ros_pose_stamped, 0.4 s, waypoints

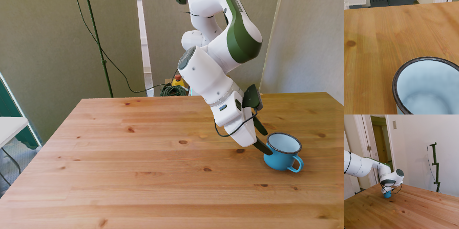R 659 83 72, 16 67 -73, 97 -24 0, 84. Camera 1097 -179 480, -83 -1 -56, 2 100 -5
pose: {position: {x: 0.6587, y: 0.0831, z: 0.0716}, orientation: {x: -0.731, y: -0.574, z: -0.289, w: 0.230}}
gripper: {position: 0.0841}

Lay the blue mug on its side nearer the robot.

pose: {position: {x: 0.6735, y: 0.1245, z: 0.0234}, orientation: {x: -0.723, y: -0.583, z: -0.290, w: 0.232}}
gripper: {position: 0.0844}
